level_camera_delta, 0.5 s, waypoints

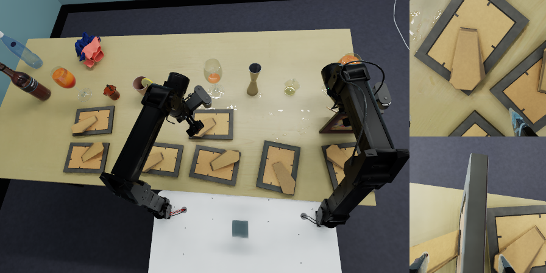R 413 776 333, 60 79 -9, -4 -9 -100, 51. L -152 756 341, 16 97 17, 56 5 -83, 82. Camera 943, -12 93 33, 99 13 0

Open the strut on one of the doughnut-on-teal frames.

R508482538505500494501 L514558526482500517499
